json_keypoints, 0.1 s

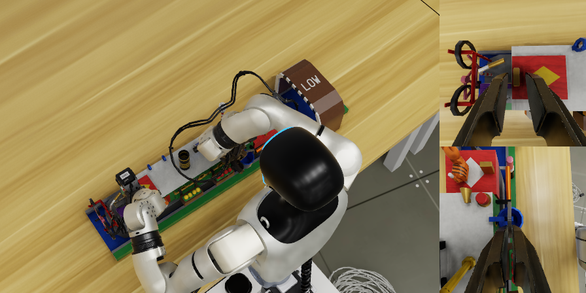R 242 -81 119, -2 -47 -88, -100 4 -1, 4. L 318 192 121, 59 -3 -81, -5 -100 0, 20. Camera -308 417 1554, 37 -29 -88, -62 -79 0
{"right": {"points": [243.4, -24.2, 224.3, 253.4, -81.4, 118.6, 229.6, -80.3, 118.5]}, "left": {"points": [246.9, 195.0, 217.4, 316.8, 171.7, 120.5, 318.7, 211.7, 120.6]}}

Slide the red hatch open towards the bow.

{"right": {"points": [244.5, -23.1, 217.9, 253.7, -80.9, 112.6, 233.7, -80.1, 112.3]}, "left": {"points": [246.9, 195.0, 217.4, 316.8, 171.8, 120.6, 318.6, 211.5, 120.6]}}
